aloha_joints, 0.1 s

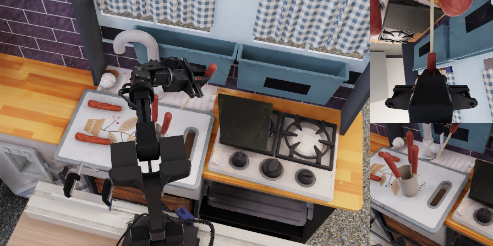R joints 21 -5 30 -70 64 -64, 331 -19 210, 55 -69 -47, 82 56 14, 11. Camera -223 -94 878, 54 11 -84, 22 -98 1
[0.368, -0.087, 0.515, -1.227, 1.113, -1.118, 0.20]

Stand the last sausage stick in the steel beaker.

[0.504, -0.117, 0.575, -1.349, 1.246, -1.059, 0.11]
